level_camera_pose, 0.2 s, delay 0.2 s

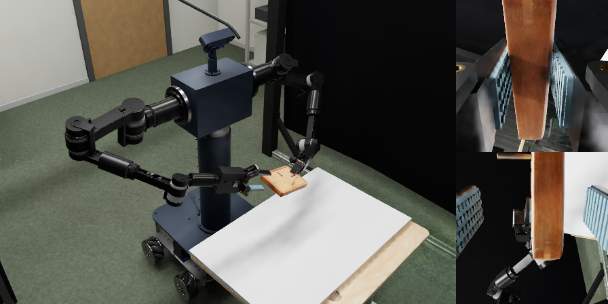R 139 1045 1337, 87 31 39, -32 95 -3, 64. L 259 1099 1447, -45 -17 -88, -32 95 -2, 21. Base. Camera 1317, 0 56 83, 100 0 0
R535761584587531539468595497064 L565775612455483412468595498021 B500500500

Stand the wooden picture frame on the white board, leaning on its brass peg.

R536762585587531539468595497066 L565775612455483412468595498000
